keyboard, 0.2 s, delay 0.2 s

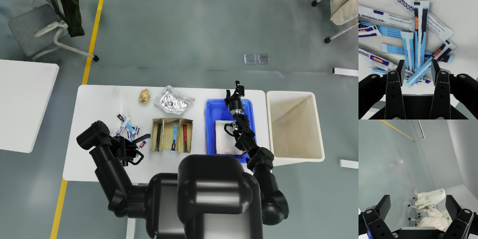R 295 1142 551, -2 14 99, 35 -92 14, 87. L -300 1263 199, -31 94 13, 1 14 -99, 42. Camera 1351, 0 95 30, 100 0 0

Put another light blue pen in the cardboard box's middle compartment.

L> a6 w19 k2 e14 l1 x3
